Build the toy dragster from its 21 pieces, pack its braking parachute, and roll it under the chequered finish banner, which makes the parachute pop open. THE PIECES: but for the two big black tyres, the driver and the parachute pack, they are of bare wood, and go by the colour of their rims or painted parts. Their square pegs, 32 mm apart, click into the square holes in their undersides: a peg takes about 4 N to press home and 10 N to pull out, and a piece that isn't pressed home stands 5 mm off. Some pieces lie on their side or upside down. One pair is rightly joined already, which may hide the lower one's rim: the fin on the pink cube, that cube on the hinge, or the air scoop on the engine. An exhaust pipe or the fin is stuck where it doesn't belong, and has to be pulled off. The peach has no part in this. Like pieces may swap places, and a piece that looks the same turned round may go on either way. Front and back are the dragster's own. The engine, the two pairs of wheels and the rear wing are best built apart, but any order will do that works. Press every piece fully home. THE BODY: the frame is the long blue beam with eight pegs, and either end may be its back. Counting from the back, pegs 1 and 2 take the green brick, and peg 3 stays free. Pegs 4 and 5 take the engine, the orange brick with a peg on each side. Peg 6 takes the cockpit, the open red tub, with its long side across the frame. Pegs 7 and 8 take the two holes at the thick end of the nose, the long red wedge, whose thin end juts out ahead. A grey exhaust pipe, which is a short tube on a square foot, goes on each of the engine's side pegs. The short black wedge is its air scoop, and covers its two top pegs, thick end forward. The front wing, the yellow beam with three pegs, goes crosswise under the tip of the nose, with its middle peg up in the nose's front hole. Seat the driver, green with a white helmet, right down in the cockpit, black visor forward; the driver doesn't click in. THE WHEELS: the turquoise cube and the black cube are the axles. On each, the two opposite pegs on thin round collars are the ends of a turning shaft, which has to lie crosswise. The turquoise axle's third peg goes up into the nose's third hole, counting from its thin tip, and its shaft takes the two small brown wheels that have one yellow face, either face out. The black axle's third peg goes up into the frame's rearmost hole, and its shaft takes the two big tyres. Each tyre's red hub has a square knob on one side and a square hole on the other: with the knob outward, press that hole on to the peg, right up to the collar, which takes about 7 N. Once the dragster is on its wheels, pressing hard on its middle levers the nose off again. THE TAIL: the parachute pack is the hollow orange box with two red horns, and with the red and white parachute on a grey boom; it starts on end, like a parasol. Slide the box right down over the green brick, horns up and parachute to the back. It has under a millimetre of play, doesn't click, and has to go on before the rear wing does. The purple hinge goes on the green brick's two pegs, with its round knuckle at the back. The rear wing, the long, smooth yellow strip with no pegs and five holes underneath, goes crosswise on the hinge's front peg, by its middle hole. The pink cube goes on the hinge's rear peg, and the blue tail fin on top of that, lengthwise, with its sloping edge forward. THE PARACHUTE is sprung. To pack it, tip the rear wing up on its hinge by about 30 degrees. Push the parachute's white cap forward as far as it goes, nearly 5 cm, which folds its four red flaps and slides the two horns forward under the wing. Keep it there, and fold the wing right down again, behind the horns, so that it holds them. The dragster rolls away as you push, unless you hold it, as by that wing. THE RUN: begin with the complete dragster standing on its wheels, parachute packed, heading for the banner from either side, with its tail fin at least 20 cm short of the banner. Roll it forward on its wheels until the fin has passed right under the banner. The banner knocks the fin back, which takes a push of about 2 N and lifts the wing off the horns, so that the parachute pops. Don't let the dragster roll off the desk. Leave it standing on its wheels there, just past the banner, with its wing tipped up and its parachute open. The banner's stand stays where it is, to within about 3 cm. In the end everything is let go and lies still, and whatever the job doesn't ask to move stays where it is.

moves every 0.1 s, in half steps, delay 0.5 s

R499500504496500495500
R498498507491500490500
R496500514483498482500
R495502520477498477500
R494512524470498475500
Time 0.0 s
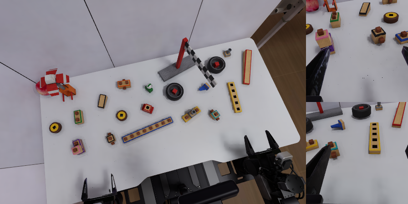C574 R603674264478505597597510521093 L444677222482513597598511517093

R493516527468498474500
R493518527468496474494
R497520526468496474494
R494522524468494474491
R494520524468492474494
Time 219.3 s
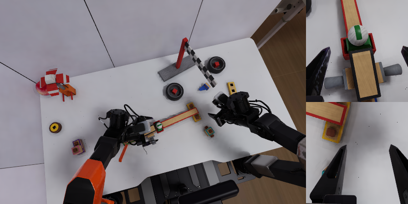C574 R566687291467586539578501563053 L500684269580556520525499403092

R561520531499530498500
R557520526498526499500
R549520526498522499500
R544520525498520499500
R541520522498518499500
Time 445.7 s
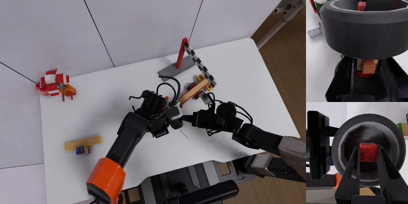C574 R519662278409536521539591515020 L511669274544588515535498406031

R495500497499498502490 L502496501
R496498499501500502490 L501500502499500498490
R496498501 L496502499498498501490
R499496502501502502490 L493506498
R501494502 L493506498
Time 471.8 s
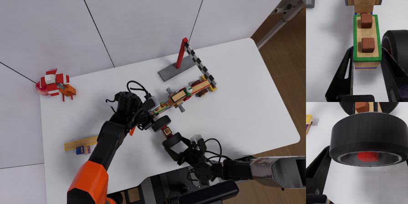C574 R516682255429541558570553548088 L500670286558572538554500416031

R496528501
R494526502
R497522503
R501518502
R503512503
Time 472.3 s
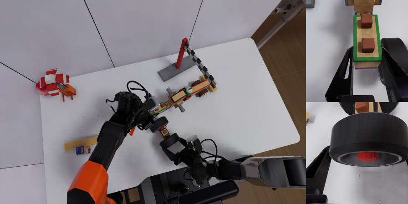C574 R514686255430541558570553548088 L500670286558572538554500416031

R503510503
R503510503
R503510503
R503508503
R501504502
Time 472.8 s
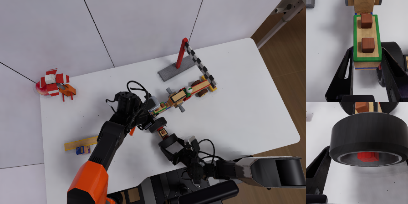C574 R513688255430542558571552548088 L500670286558572538554500416031

hold
hold
hold
hold
R489502513
R479504529502500501490
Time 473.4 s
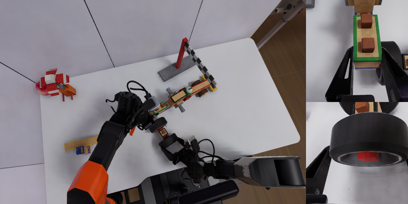C574 R513690255431543558571551548088 L500670286558572538554500416031

R471506545
R469510552502504501490
R466512555503504503490
R464512556
R468516550
R474514547501504502490
R480514533
R488518522
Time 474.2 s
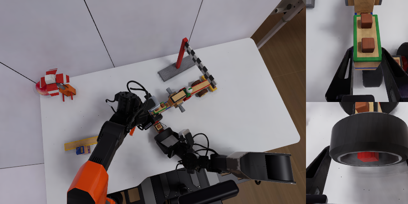C574 R507690263430540559570551549088 L500670286558572538554500416031

R493520510
R497520505
R498516501 L498508499503500497490
R502512499 L496516499505500495490
R503512497 L495522495504500493490
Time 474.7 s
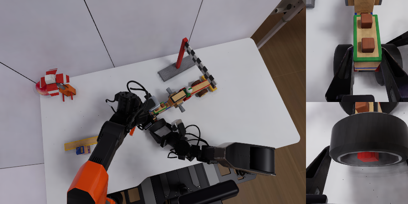C574 R501693273430539560570552549088 L500670286558572538554500416031

R504512499 L495520495502500493490
R504512499 L495518495502500493490
R503512497 L496514495
R502510499 L496514495501500496490
R502510499 L495514495501500496490
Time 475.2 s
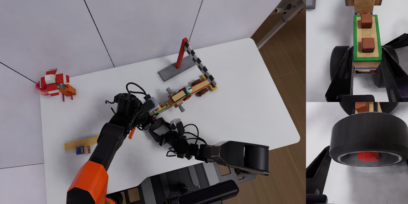C574 R500694274429537560569553549088 L500672286560570540554501416031

R502508499 L495518495501500496490
R501508498 L497512497
R501508498 L497508497
R502508499 L497504497
R502508499 L498504499
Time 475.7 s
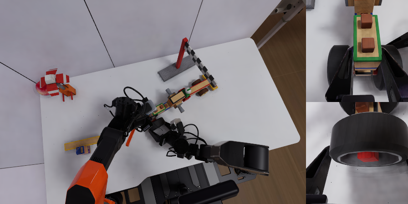C574 R500694274429537560569553549088 L500675286563566541555501416031

R502508499 L498504499
R502506499 L498504499
R502506499 L499504498
R502506499 L499504498
R502506499 L499504498
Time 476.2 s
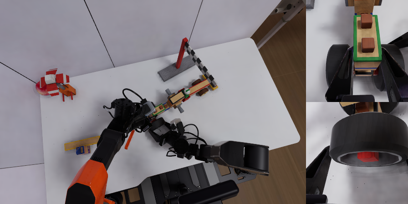C574 R500694274429537560569553549088 L499676286564565542555501416031

R502506499 L499504498
R502506499 L499504498
R502506499
R502506499
R502506499
R502506499 L498504499501500498490
R502506499 L497508497
R502506499 L495508497
R502506499 L495508497501500498490
R502506499 L498506499
R502506499
R502506499
R502506499
R502506499
R502506499
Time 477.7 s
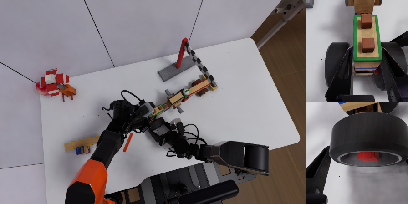C574 R500694274429537560569553549088 L499678285565563543555500416031

R502506499
R502506499
R502506499
R502506499
R502506499
R502506499
R502506499
R502506499 L499502498
R502506499 L497506497502500499490
R502506499 L496506499
R502506499 L496506501501502498490
R502506499 L496506501
R502506499 L497504503
R502506499 L501504498
R502506499 L505504495499498498490
R502506499 L507502494
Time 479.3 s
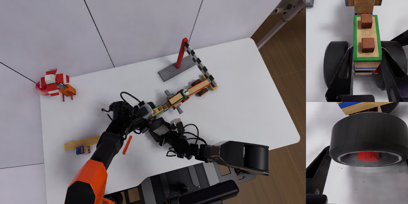C574 R500694274429537560569553549088 L498679285566562543555501416031

R501506498 L505502495
R502506499 L501502498
R502506499 L496502501
R502506499
R502506499
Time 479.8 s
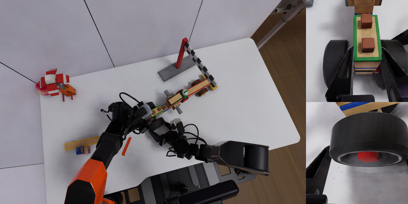C574 R500694274429537560569554549088 L498679285566561544555500417031

R502506499
R502506499
R501506498
R502506499
R502506499
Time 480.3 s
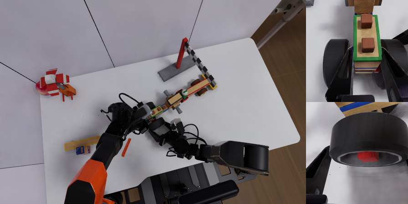C574 R500694274429537560569554549088 L498679285566561544555500417031

R502506499
R502506499
R502506499
R502506499
R502506499
R502506499
R501506498 L504502501
R502506499 L504506501
R502506499 L504508501
R502506499 L504508501
R502506499 L502504501
R501506498
R501506498
R502506499
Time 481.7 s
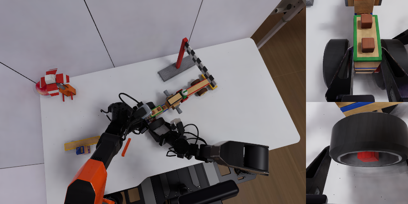C574 R500694274429537560569554549088 L498680285566561544555500417031

R502506499
R501506498
R501506498
R501506498
R502506499
R502506499
R501506498
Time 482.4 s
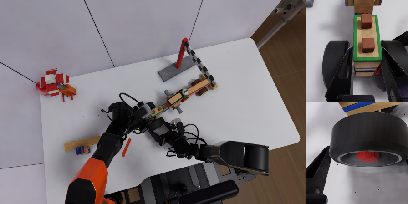C574 R500694274429537560569554549088 L498680285567560544555500417031

R502506499
R502506499
R501510498499498496514
R503514497499498496506
R503514497
R503498503
R503498503
R503498503
R511490495
R519482484
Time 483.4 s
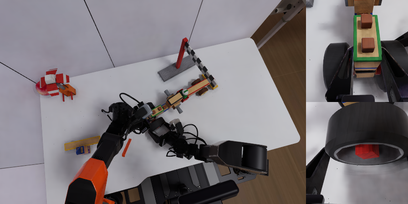C574 R500696273429539559569552550092 L498680285567560544555500417031

R532474474
R535470469
R525468477
R517464481502502508500
R511460480501500510500
R506460484501500510500
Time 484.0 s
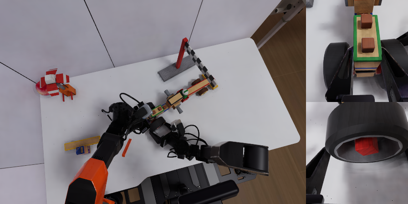C574 R502696272430540559570551549092 L498680285567560544555500417031

R498460492501500512500 L497500503495498497490
R491460496502500514500 L495500504490496494490
R491464498502500514500 L496504501488496495490
R491464498501500512500 L496508501491498496490
R491464498501500512500 L496514499491498498490
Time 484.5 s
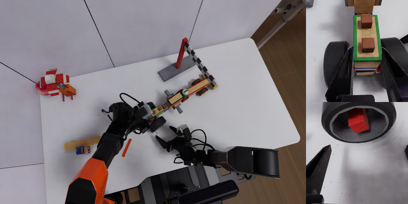C574 R509697267432543560573548548092 L498680285567560544555500417031

R491470498501500510500 L495518497492498500490
R494482500502500506500 L495516497494498502490
R496490499 L495520495494498502490
L494524493492498502490
L494522493492498502490
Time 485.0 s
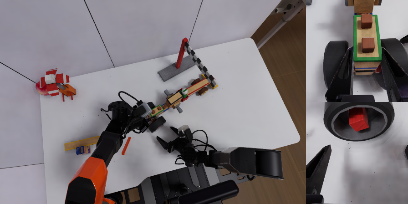C574 R509695267431542560572549549092 L498680286568560542556496417031

L496520495492498502490
L496520495492498500490
L495520495492498502490
L495520495492498502490
L496520495492498502490
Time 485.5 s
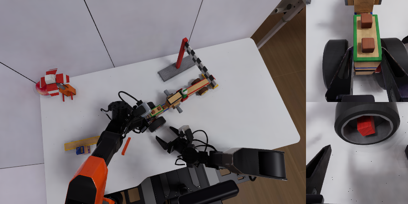C574 R508692267430539560571551549092 L498681286568560542556495417031

L496518495492498502490
L496516495494498502490
L496516495494498502490
L496514495494500502490
L496514495
L496514495
L497514497
L497514497
L497512497
L497514497
L497514497
L497514497
L499512496
L497514497
L496514495494496500490
L496516495491494498490
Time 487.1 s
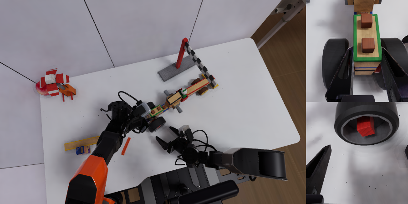C574 R508692267430539560571551549092 L498681286568560542556494417031

L499516496490498501490
L499516496489500505490
L501516496492504508490
L500516494496506509490
L500516492501502504490
L498514492504498501490
L496514493499494496490
L495512495492494494490
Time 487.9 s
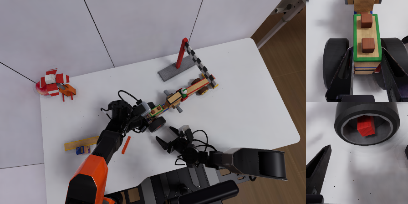C574 R508692267430539560571551549092 L498681286568561541556493417031

L497510497493498498490
L499510496495500504490
L501510496495500504490
L501510496
L499510498
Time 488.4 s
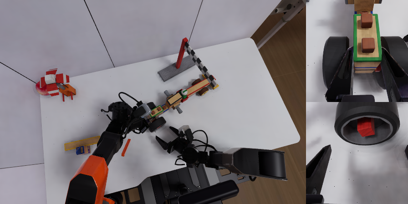C574 R508692267430539560571551549092 L498682285568560542556495417031

L499510498
L501510498
L501510496
L501510496
L499510496
